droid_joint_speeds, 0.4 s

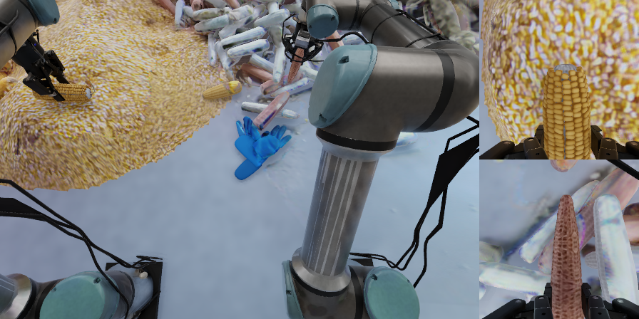R joints 85 -46 68 -113 -91 17, 772 -239 79, 3 -1 -100, 37 93 0, 34. L joints 100 -66 84 -95 -95 99, 556 520 172, -19 -13 -97, 98 2 -20, 54. Camera 77 -1 771, 38 -2 -92, -2 -100 1

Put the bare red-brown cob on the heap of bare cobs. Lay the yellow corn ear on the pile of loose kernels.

[0.00, 0.00, 0.01, 0.00, 0.00, 0.00, 1.00, 0.00, 0.00, 0.00, 0.00, 0.00, 0.00, 0.84]
